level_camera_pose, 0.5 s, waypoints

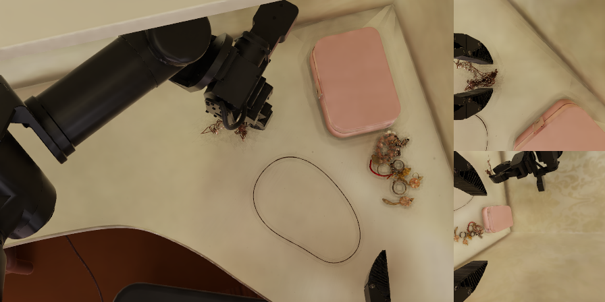R 252 879 65, -1 28 96, 100 1 0, 105. L 22 1032 285, 4 100 8, 87 0 -49, 42. Camera 1076, 0 98 21, 100 0 0
R563720266499528596600501500105 L505758321504600508587500451042

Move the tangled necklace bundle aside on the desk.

L501757310504600508586501449035
